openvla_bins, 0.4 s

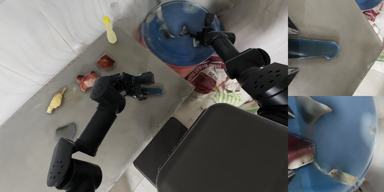R 376 -414 1030, 7 -39 92, 99 11 -3, 86. L -1 -23 770, 50 18 84, 7 96 -25, 59. Camera 763, 0 -25 -97

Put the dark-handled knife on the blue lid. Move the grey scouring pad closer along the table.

118 129 83 128 125 114 202 114 130 104 127 128 126 153
